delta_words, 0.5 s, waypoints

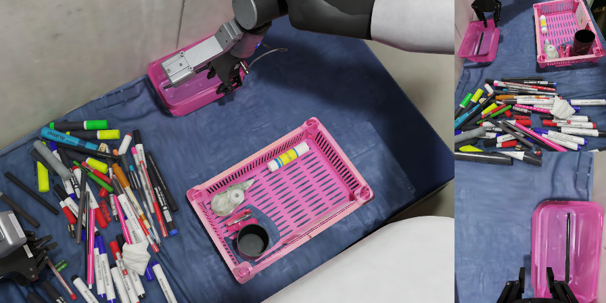R -21 802 449, -27 96 3, -47 -16 87, 29. L -284 731 119, 46 78 43, 52 15 -84, 7. Camera 900, 0 94 35, 100 0 0

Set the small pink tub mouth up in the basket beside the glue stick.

R left 14 down 49 away 6 tipaway 0 close 1 L right 0 tipaway 0 close 1
